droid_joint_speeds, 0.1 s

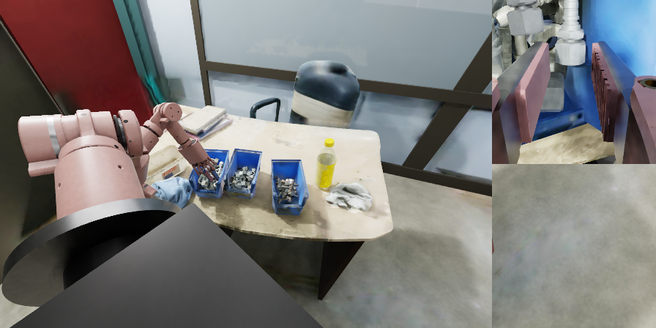R joints -101 83 115 -97 31 45 -16, 584 -454 11, 75 0 -66, 2 -100 2, 81. L joints -80 -68 51 -108 -58 100 -32, 391 583 81, 27 -35 -90, 53 -73 44, 23. Torso joints 162. Base. Head 44 42. Camera 42 39 724, 53 53 -67, 70 -71 -1

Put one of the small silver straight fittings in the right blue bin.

[0.00, 0.00, 0.00, 0.00, 0.00, 0.00, 0.00, 0.00, 0.00, 0.00, 0.00, 0.00, 0.00, 0.00, 0.00, 0.71, 0.000, 0.000, 0.000, 0.00, 0.00, 0.00]
